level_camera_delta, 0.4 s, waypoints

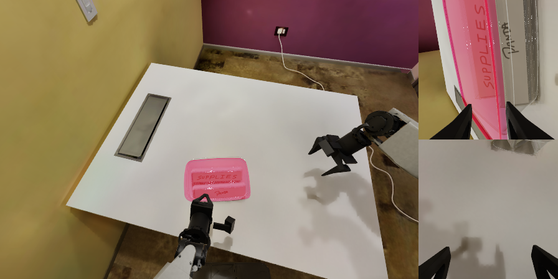R 361 637 299, -48 87 -14, -28 0 96, 79. L -21 716 196, 15 57 81, -10 82 -56, 34. Base. Head 0 58. Camera 838, -1 85 53, 100 1 0

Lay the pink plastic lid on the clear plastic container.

R500500500500500500501 L496480478501500500517 B500500500
